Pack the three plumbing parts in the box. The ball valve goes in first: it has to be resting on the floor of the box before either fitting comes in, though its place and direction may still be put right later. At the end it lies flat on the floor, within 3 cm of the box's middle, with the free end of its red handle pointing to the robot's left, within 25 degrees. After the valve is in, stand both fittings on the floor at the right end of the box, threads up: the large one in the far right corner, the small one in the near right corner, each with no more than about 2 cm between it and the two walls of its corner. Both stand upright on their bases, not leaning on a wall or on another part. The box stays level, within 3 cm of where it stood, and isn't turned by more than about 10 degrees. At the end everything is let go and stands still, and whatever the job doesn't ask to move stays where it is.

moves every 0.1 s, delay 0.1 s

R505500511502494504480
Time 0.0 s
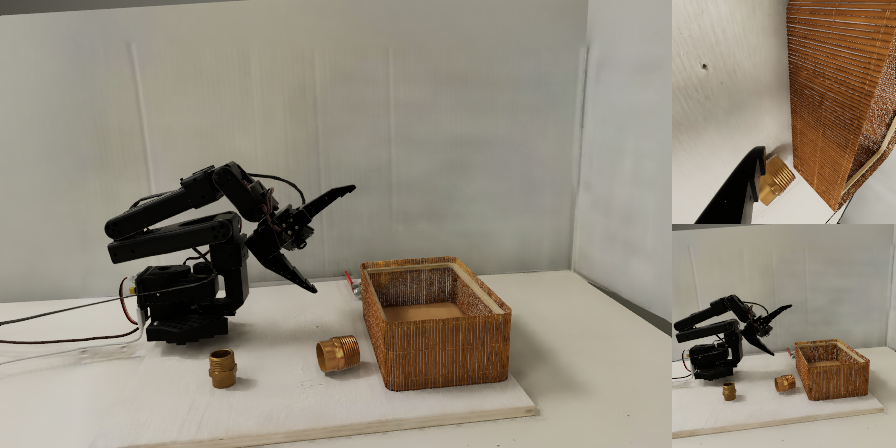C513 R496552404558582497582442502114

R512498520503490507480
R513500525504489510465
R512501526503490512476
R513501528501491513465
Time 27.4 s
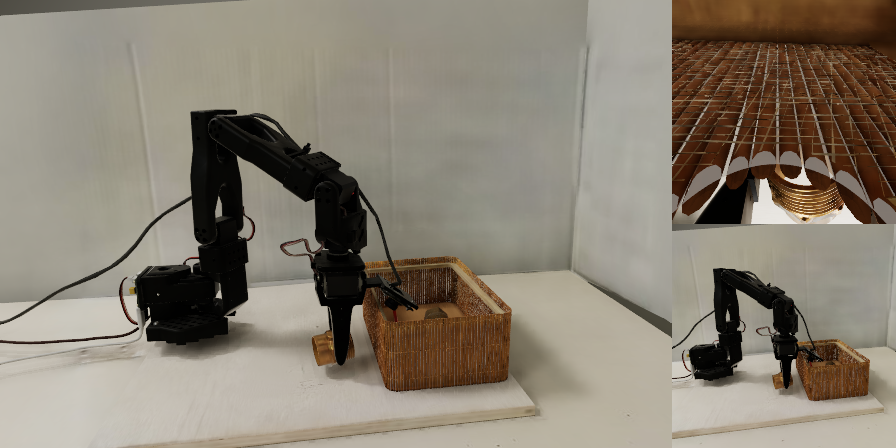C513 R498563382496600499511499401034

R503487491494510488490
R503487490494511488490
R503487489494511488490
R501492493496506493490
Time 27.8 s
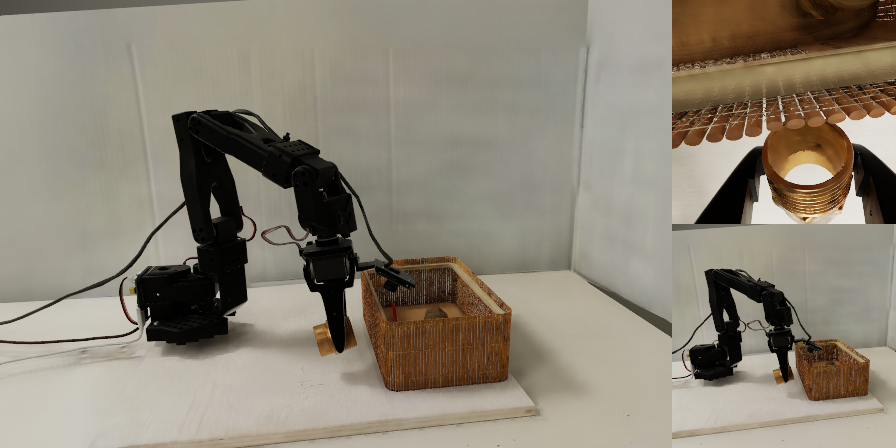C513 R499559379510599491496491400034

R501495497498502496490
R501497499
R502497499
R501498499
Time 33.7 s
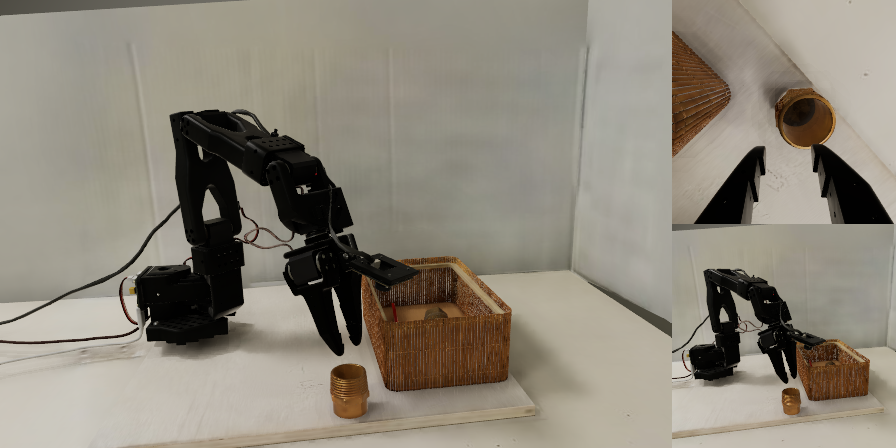C513 R500555364524594474441493420019

hold
hold
hold
hold
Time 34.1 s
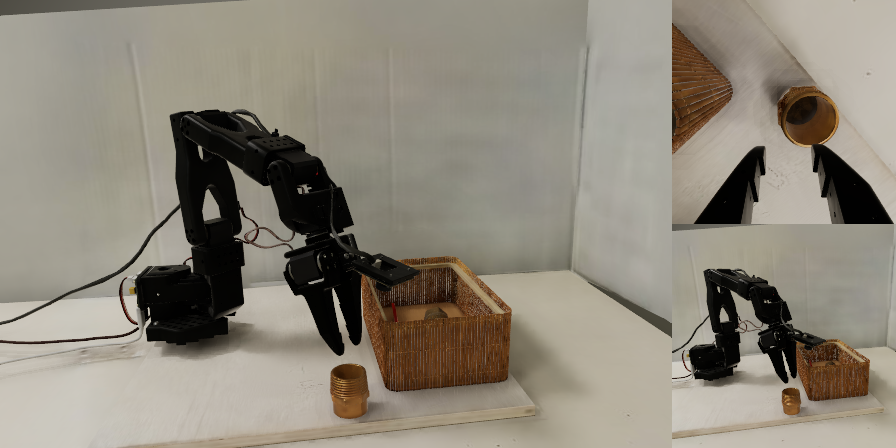C513 R500555365524594475442493419019

hold
R500501498499496502500
R498502497500493504500
R499502497500492505500
R500502497500491505500
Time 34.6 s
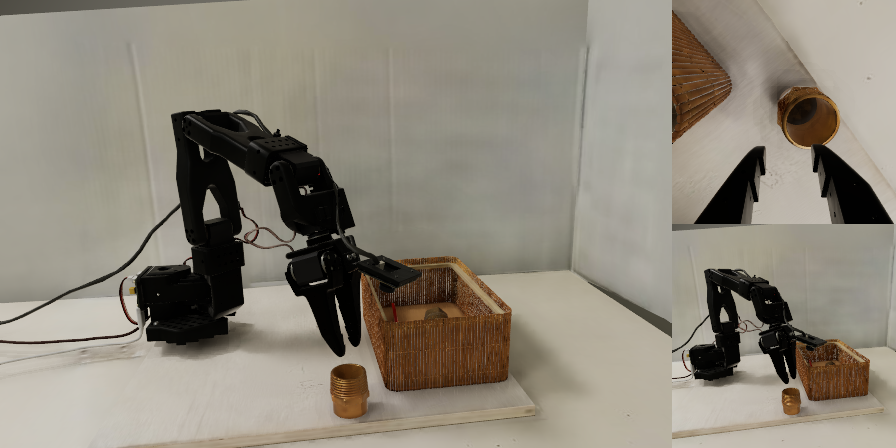C513 R500555365522595476450490414019

R500508497500495503500
R500512497
R501513498
R501513498
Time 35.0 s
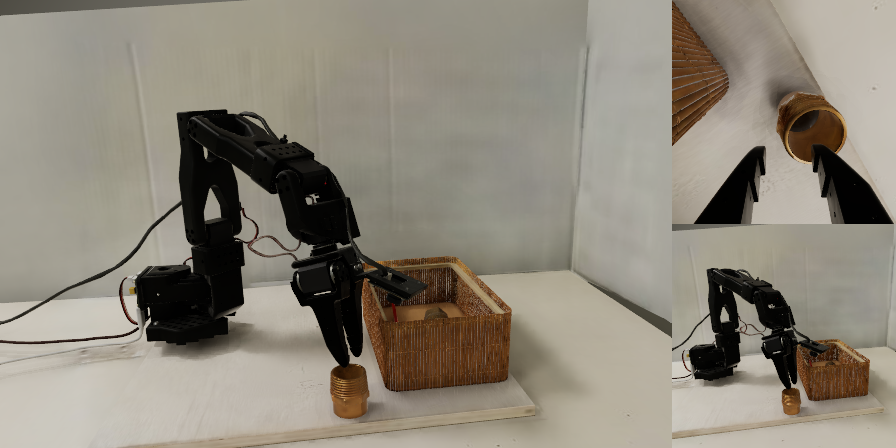C513 R501558364520595478456488411019

R500510499
R499507499
R498503496500502500488
R497500493500503500488
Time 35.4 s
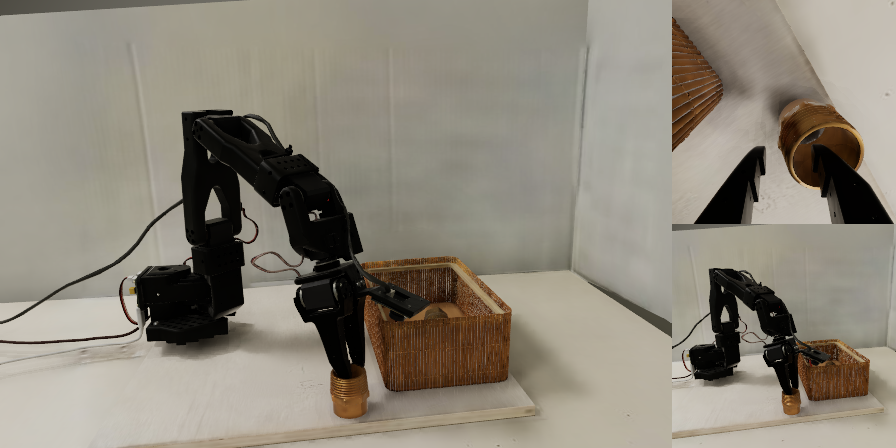C513 R501561364519596478456489411016

R498499494500503500487
R499500496500502500495
R499500497
R499500498
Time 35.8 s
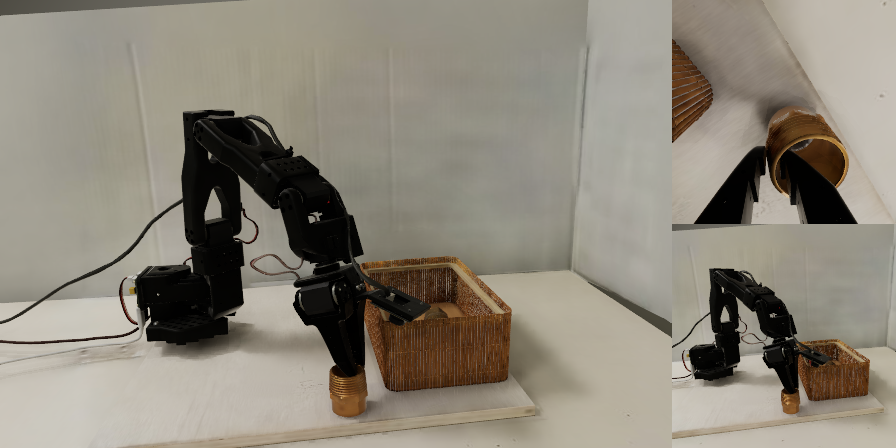C513 R501562363519596478455488411005

R499500498
R501486499499506497497
R504472500499510494497
R508463503499512492497
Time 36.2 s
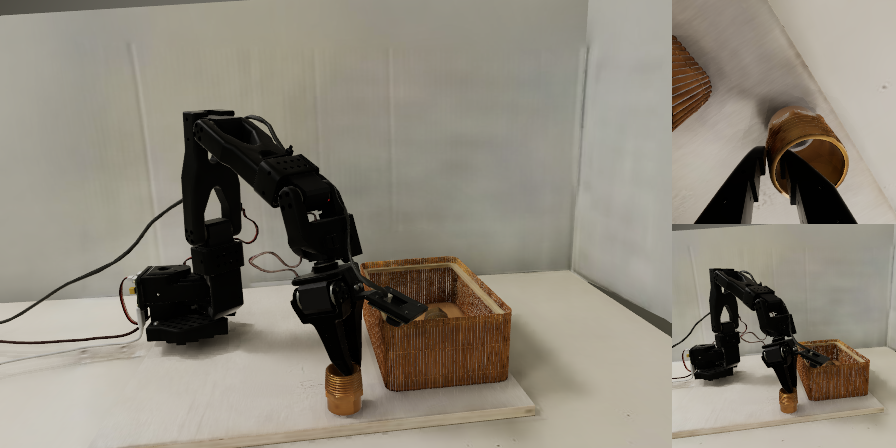C513 R500560363517597480452490413005

R513455502498512489497
R516458507499509491497
R519460510500506492497
R513475506500503495497
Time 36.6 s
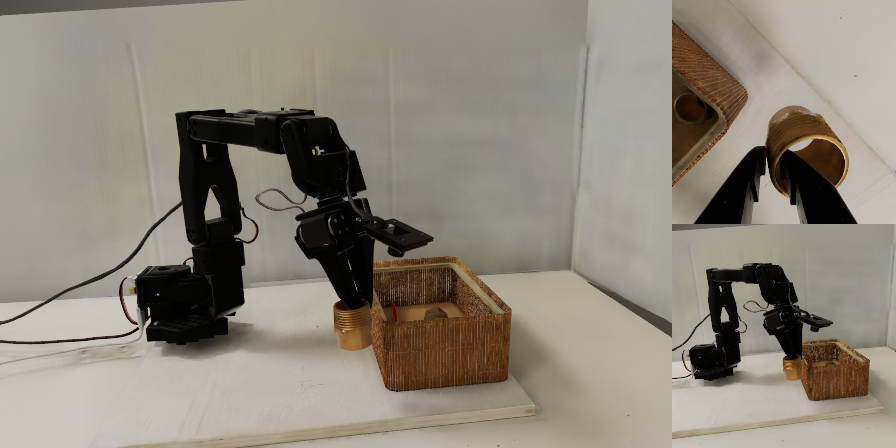C513 R503545365522595478437496422005

R505492501
hold
hold
R502498501
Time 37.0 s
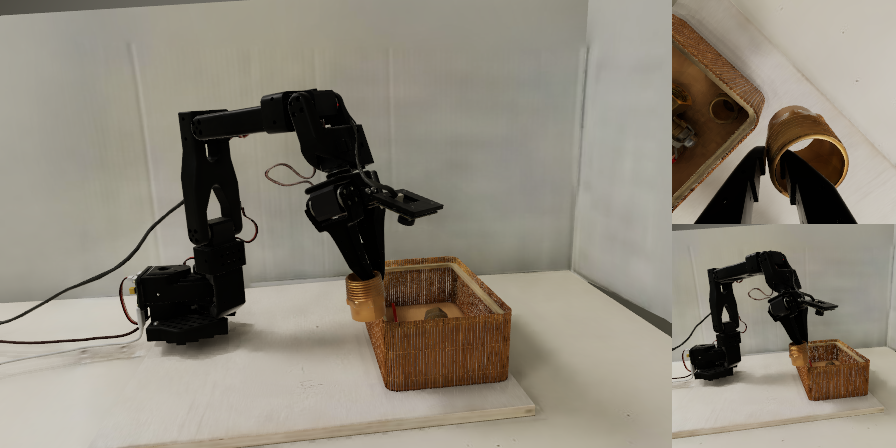C513 R505541366524594477437497423005

R501498501
R501498500
R501498500
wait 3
R509499506498492500497
R517499511498485501497
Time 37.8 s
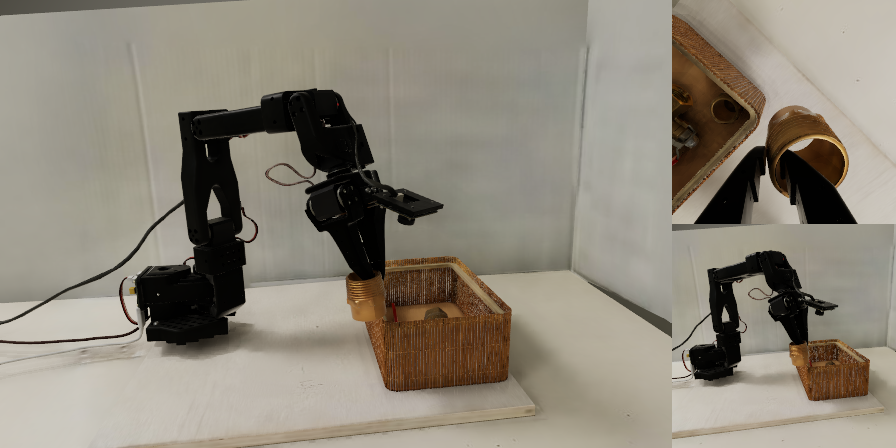C513 R506541366524594477437498423005

R521500513497481502497
R521503513497480503497
R522503514498481503497
R522502514498481503497
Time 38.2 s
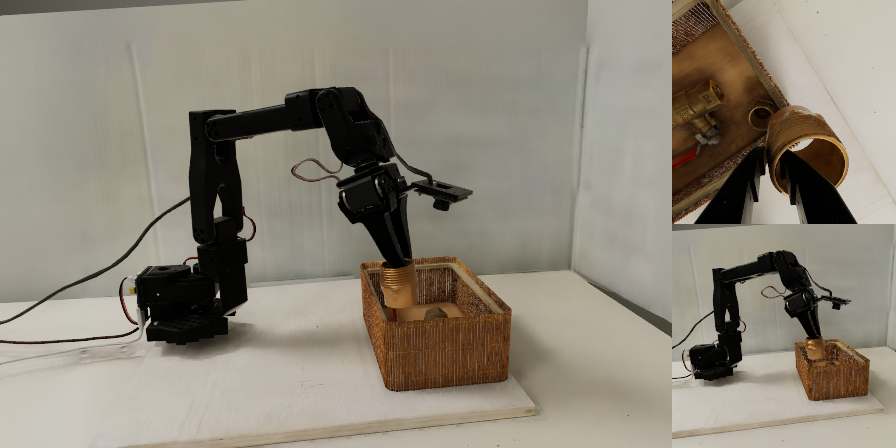C513 R515540371529593480457494410005

R522503515497480504497
R522503515497480503497
R523506515497481503497
R524509515497482504497
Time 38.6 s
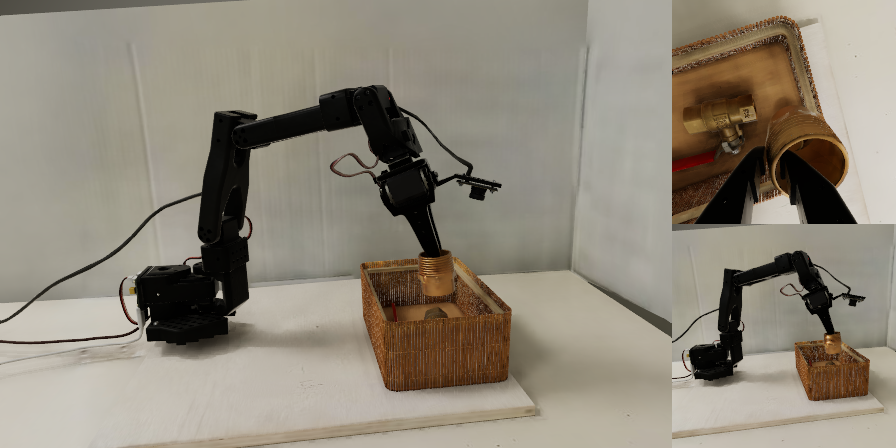C513 R524540377532593484483489402005

R517521509499488505497
R510531501500494505497
R504534494500499505497
R502532492501501504497
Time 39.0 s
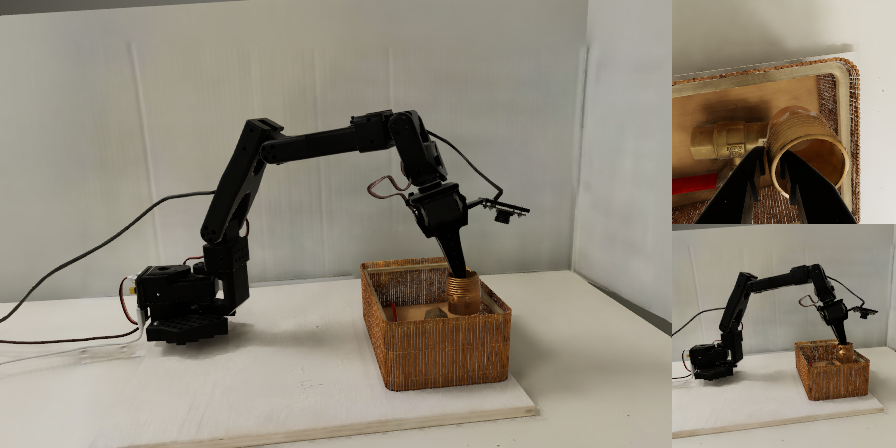C513 R530550380528595487497487401005

R501529492501501503497
R501528494500501502497
R499522495
R498516497
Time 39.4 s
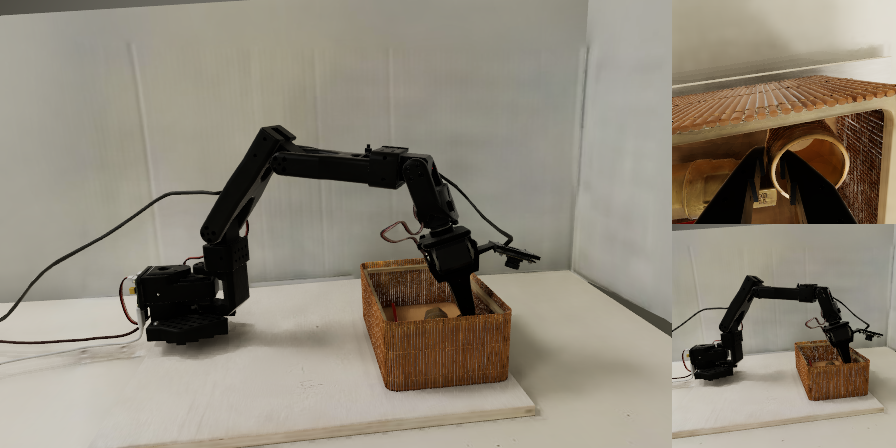C513 R532559379527595487497488401005

R498509497500500501514
R497507498500500502509
R497505497500501502506
R497505498
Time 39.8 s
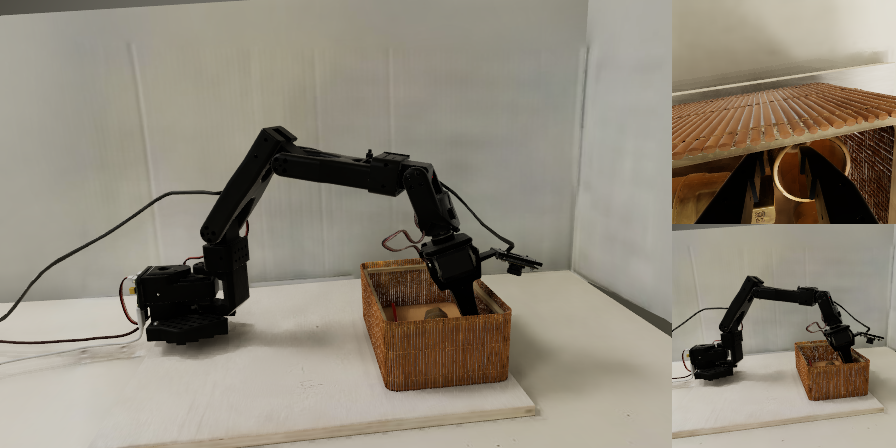C513 R532560379529595487497487401013

R497505498
R497504497
R499497502500498501500
R502489506500497499500
R501479505
R499472503
R492466505499499498509
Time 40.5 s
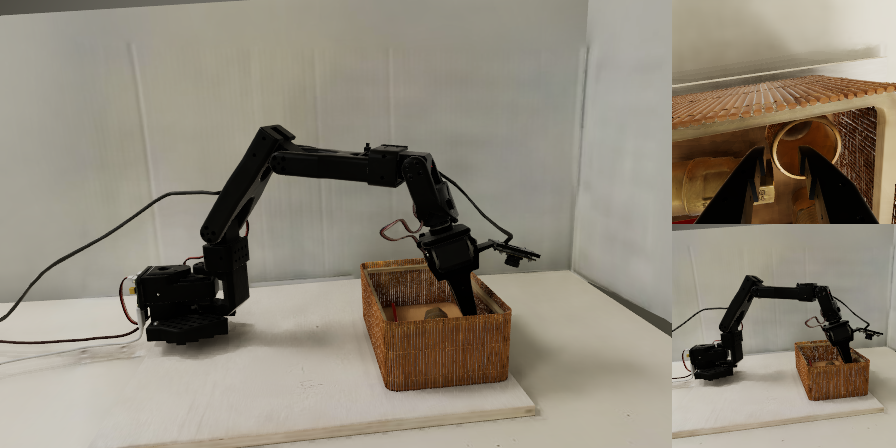C513 R532556379528595487497487401013

R484464508499499498509
R481467509499498496525
R481474509498498494520
R489486506499499496513
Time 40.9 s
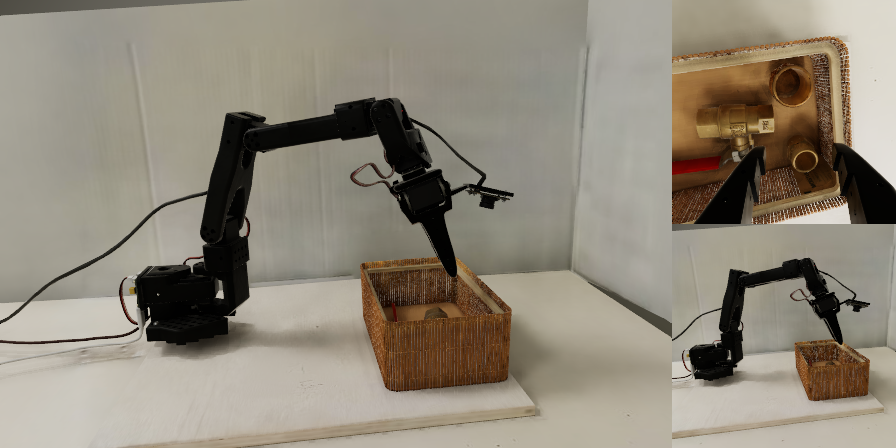C513 R525542381532594486496486401033

R498494503499499497500
hold
hold
hold
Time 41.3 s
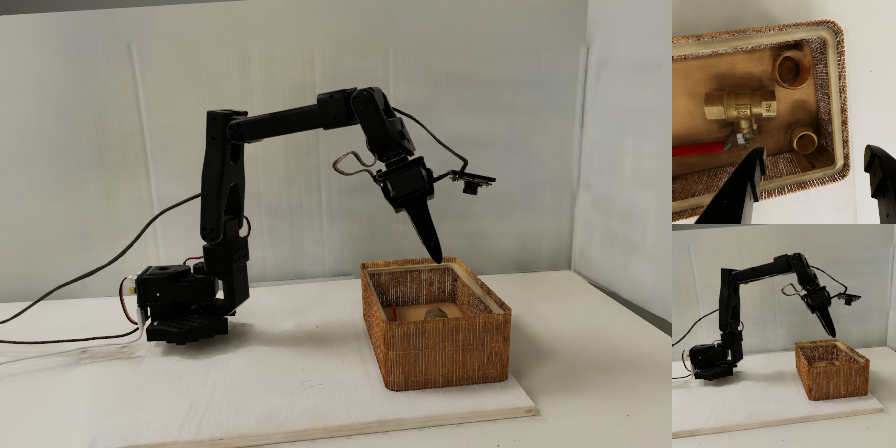C513 R523540382534593485496486401040

hold
hold
hold
hold
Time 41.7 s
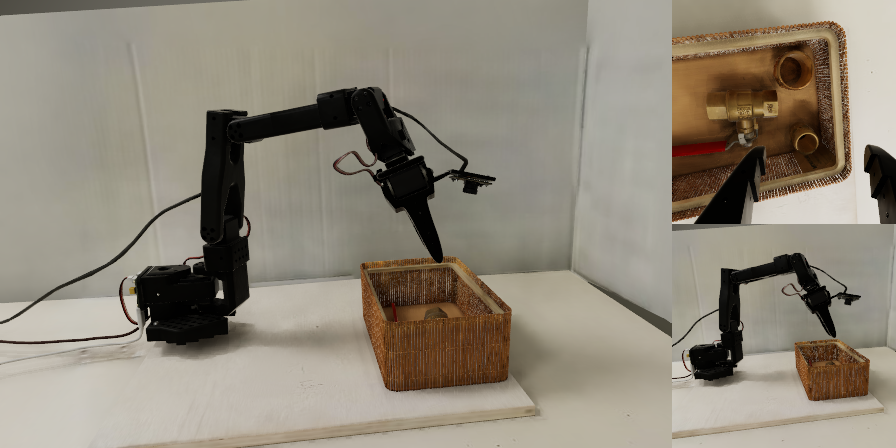C513 R523540382534593486497486401040

hold
hold
hold
hold
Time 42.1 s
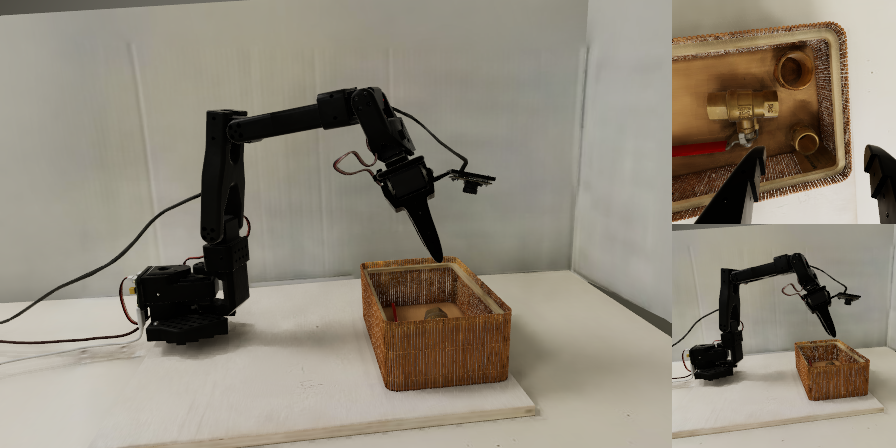C513 R523540382534593486497486401040

hold
hold
hold
hold
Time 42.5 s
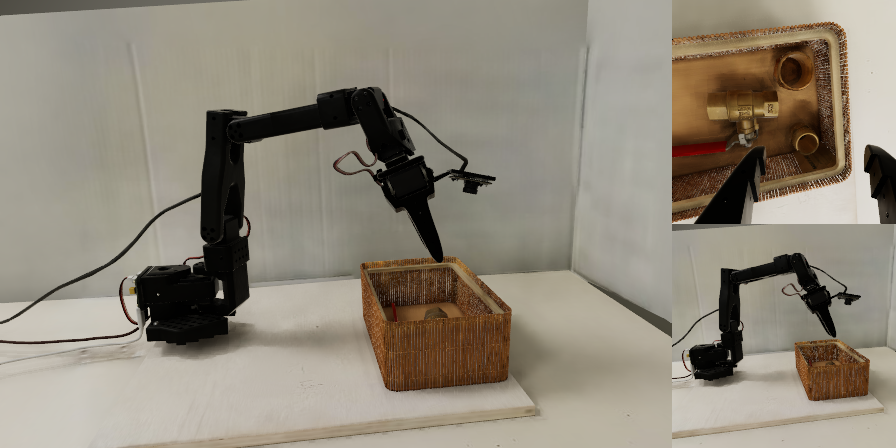C513 R523540382534593486497486401040

hold
hold
hold
hold
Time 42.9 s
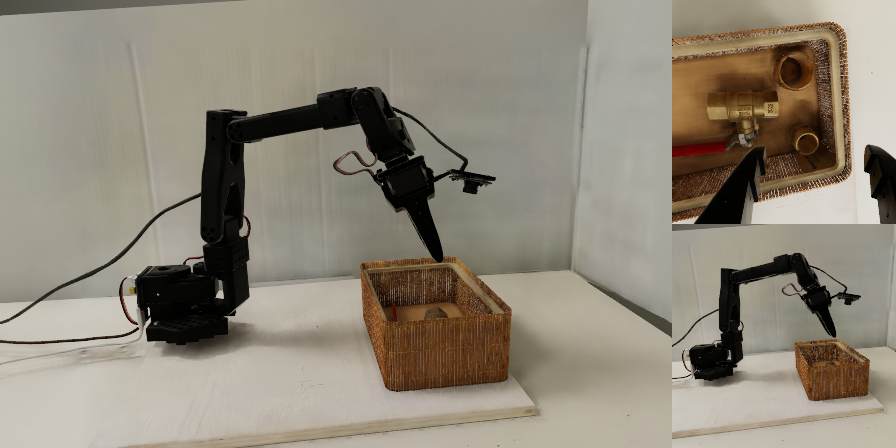C513 R523540382534593486497486401040

done
